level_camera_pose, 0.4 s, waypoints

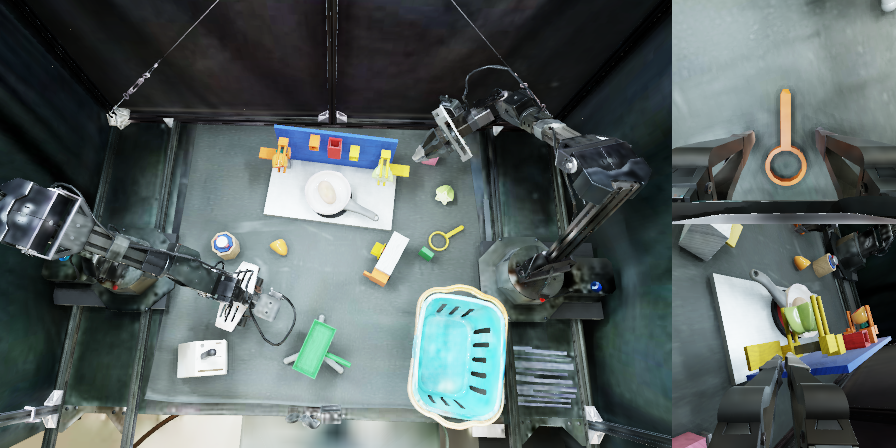R 198 904 452, -80 51 -32, -59 -75 30, 0. L -193 1026 123, 24 97 -8, -34 1 -94, 57. Camera 1043, 1 95 30, 100 -1 0
R550726363420551468441425530000 L452757281524597492466501406057

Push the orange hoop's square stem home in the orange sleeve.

L451757281524597492465501406054
